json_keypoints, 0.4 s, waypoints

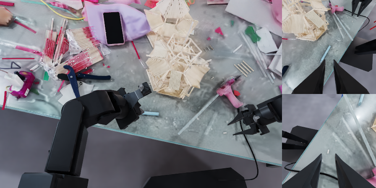R 299 -12 43, -12 60 -79, 97 22 2, 34. L 367 322 126, 20 -61 -77, -94 -34 3, 21. Camera 152 368 699, 42 -9 -90, -10 -99 5
{"right": {"points": [313.1, -84.1, 138.1, 272.3, -18.1, 42.6, 325.3, -6.0, 43.8]}, "left": {"points": [343.2, 395.0, 218.1, 347.4, 314.7, 126.6, 386.3, 328.6, 125.5]}}

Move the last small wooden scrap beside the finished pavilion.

{"right": {"points": [312.4, -81.7, 134.3, 270.4, -15.7, 39.2, 324.3, -3.6, 39.8]}, "left": {"points": [346.9, 402.0, 229.0, 353.8, 322.4, 137.1, 393.4, 337.0, 137.1]}}
